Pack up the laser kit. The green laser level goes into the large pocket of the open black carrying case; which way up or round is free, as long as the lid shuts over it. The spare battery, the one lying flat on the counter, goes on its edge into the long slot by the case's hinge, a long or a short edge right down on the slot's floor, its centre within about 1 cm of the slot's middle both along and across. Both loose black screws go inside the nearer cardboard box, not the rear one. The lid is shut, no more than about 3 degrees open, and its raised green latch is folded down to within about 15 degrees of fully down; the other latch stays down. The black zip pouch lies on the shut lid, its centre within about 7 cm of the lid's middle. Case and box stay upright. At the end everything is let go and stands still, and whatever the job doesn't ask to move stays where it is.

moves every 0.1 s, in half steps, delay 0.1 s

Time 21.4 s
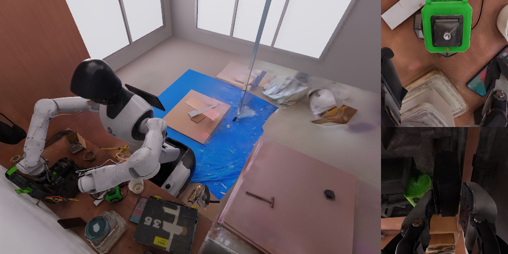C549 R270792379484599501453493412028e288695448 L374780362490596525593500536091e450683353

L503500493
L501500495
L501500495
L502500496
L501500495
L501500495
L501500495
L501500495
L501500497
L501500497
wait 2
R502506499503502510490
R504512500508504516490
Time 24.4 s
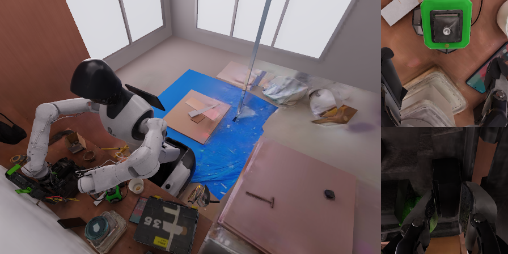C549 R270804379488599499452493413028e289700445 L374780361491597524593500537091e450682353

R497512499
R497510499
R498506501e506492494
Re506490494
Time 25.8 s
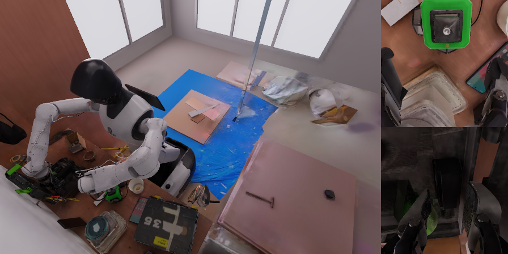C549 R271803380488599499452493412037e290696446 L374780361491597524593500537091e450682353

R505442516
R506440517e505448525
R506438517e507448524
R506438517
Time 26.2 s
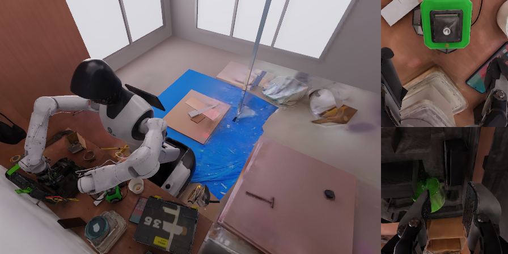C549 R272793382488599499452493413037e290689450 L374780361491597524593500537091e450682353

R503462510
R500488504
R500502504
R500504504
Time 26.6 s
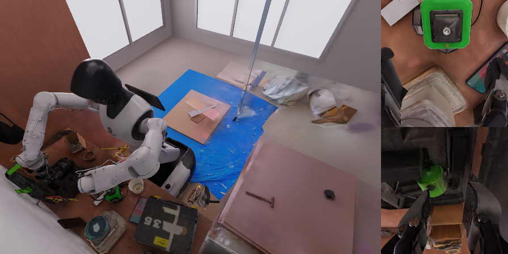C549 R273786384488599499452493412037e291684452 L374780361491597524593500537091e450682353

R499502503
R499502503
R499502503
R499502503
R499502503
R499504503
R499502503
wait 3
L498526515500500500469
L493546527500498500469
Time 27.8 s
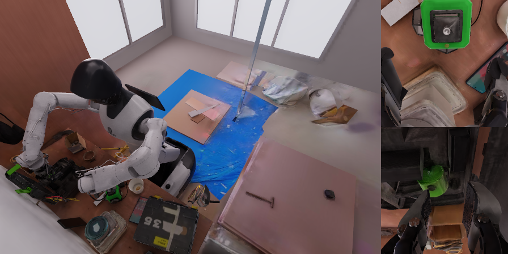C549 R273786384488599499452493413037e290684452 L374780361490597524593501537086e449683353

L500544531501500497479
L502536522501502497495e470494504
L500534519e469492507
L502524511
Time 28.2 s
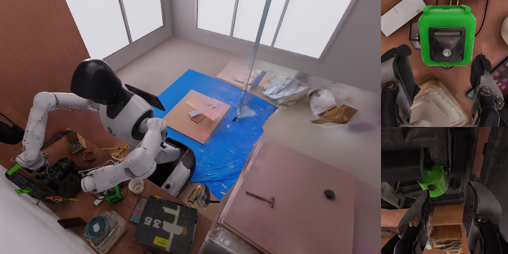C549 R273786384488599499452493413037e290684452 L373789366490597524593500538060e445684353

L501520509
L498524508
L500524507e478494506
L500514504e477486509
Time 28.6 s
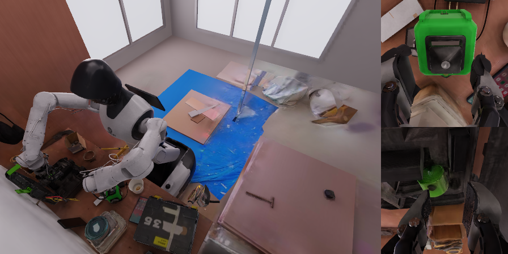C549 R273786384488599499452493413037e290684452 L372793367490596525593500538060e442684353

L503510501
L500512500
L500514504
L499514505e483494506
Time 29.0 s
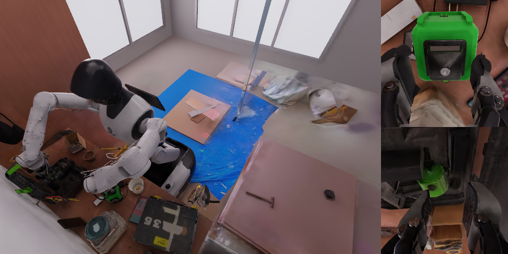C549 R273786384488599499452493413037e290684452 L372795367491597524593500538060e439683354

L499514505e479490508
L501510502
L500504500
hold
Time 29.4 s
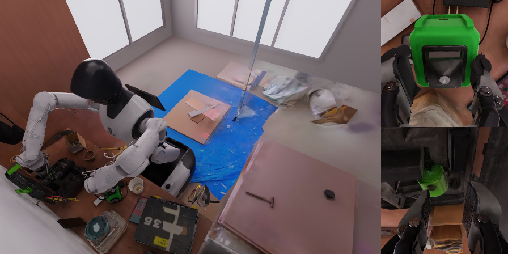C549 R273786384488599499452493413037e290684452 L372797368491597524593500537060e437682355

hold
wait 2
L501500502500500500460
L501500502500500500460
L501500502500500500460
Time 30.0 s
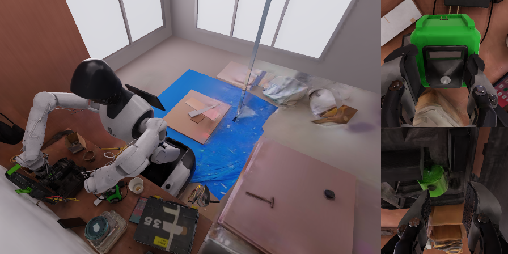C549 R273786384488599499452493413037e290684452 L372797368491597524593500537043e436682355

L500502500500500500462
L500502500500500500462
L500500500500500500462
L500494500
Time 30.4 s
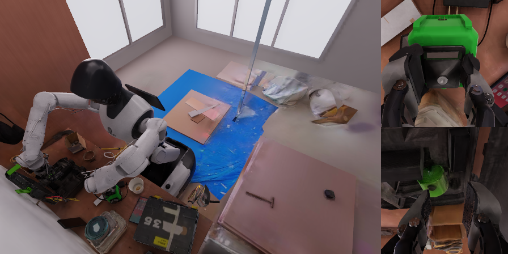C549 R273786384488599499452493413037e290684452 L372797368491597524593499537038e437682355

L499488498
L498470497
L495456496
L493468497e503472512
L495486499e498484508
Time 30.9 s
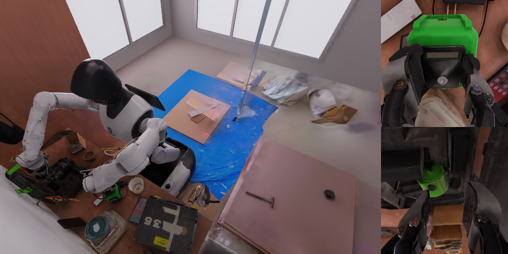C549 R273786384488599499452493413037e290684452 L372791367491597524593500538038e438679356

hold
hold
L498496501
L498496501
hold
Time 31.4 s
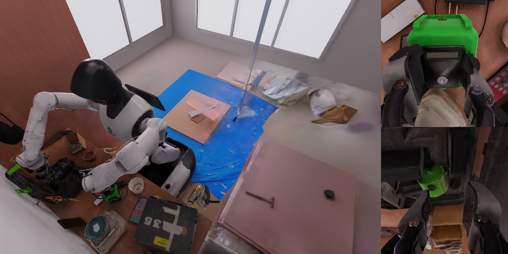C549 R273786384488599499452493413037e290684453 L372791367491597524593499537038e438678357

hold
hold
R516490511496496493530 L493484497503512512490
R531478521493490488530 L488468491505522525490
R537470522490488487519 L482464497508522528490
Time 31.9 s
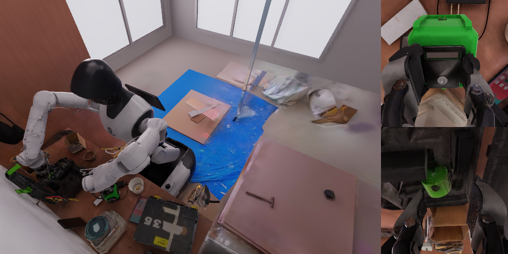C549 R275785387492600497455494411062e289683457 L371788366485595526595507529038e441678356

R540468520489490486500 L481470507508524528490e533500497
R541466522489490486500 L479474515508526528490e523498500
R538466521489490486500 L480476514507524526490
R540466520489490486500e498482550 L476478519508524528490
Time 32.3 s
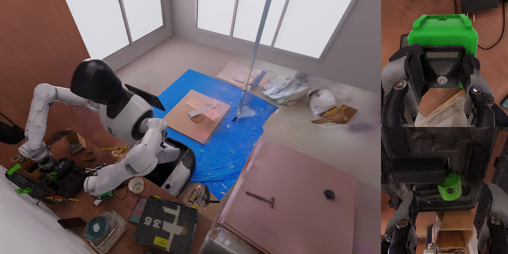C549 R284778392503599490460492409066e286681469 L367782368472589535596525512038e448680355

R540464520490490487500e500482547 L476480526508526528490
R539464523493488488500 L477482528508526528490
R541466522491490485500 L475482529509524527490
R542464519489490486500 L474484527509524527490
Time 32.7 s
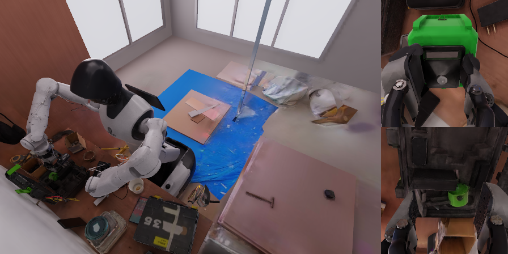C549 R292772397514598485466490406066e285679479 L362778374463580546590544495038e451683353

R541462517489490486500 L472484526509524530490
R543462516489490486500e505492544 L472486526509524530490
R543464516488490488500e507490543 L473486528509524527490
R540468520491490489500 L472486526509524527490
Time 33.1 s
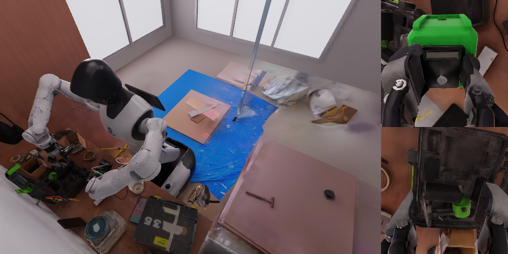C549 R301765400525595479472486405066e285680488 L356774380457569558576562483038e449687352

R542468519489490486500 L470486527508526528490
R543470516489490486500 L471488525508526528490
R543470516490490487500e515480528 L471488525509524527490
R540474516490490487500 L469488523509524527490
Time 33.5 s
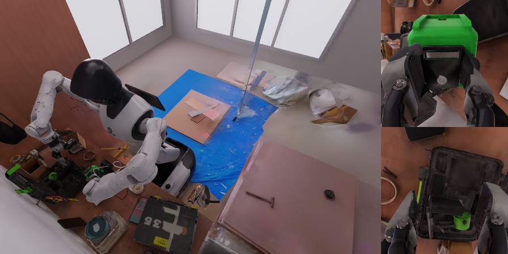C549 R310759404537589475477482404066e286679496 L351771386456556570558577474038e445693350

R539476514491490489500 L469488523509524527490
R524486509493494492500 L480494514506514517490e484532496
R520488507494496494500 L481496511505512516490e485532498
R526488508495496491500e511486510 L479490512507514519490
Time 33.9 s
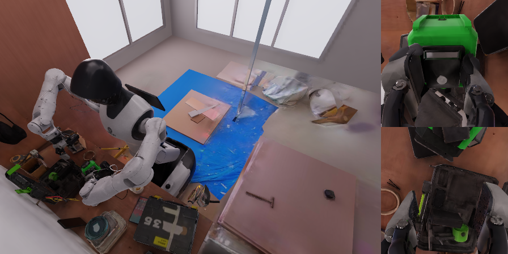C549 R316755406544586472481478404066e287678500 L347770389459546578542586471038e440699350

R527488507495494491500e513478506 L479490515506514517490
R512494504 L488496507503508510490
R511496503496498498500 L490496506502508508490
R514496503495496496500 L488496507503508510490
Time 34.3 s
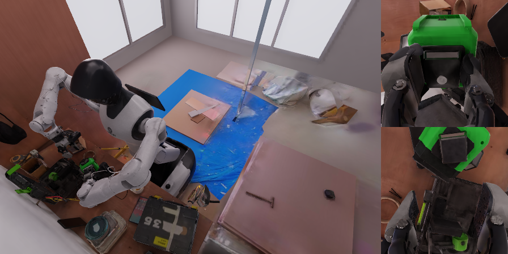C549 R320753407548583471483477404066e289677501 L344768391461541582533590471038e437703350

R514496503497496495500e519472496 L486496508503508510490
R513494502e524458490 L490496506503506510490
R506498506500498500500 L490496506502506508490
R509498504 L491496505502506508490
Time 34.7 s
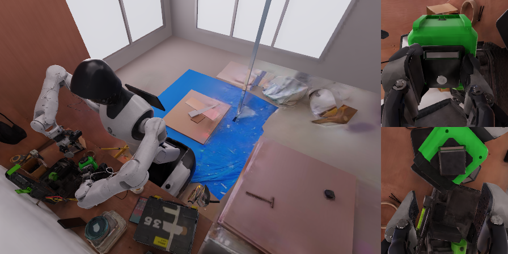C549 R323752408551581471484475404066e291673501 L342768393464537586526592471038e434705350

R510498501496498498500e517474494 L491496505502506508490
R509496499e525464487 L493498504501504506490
R500500504 L495498503
hold
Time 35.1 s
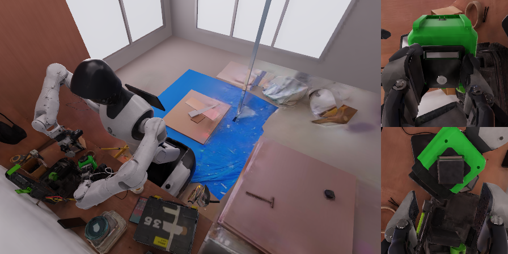C549 R325752408552580470484474405066e293670500 L341767393465535587521593471038e432707351

hold
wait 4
R503514489500498496500
R507526477500496493500
R512530481501496495500e498490450
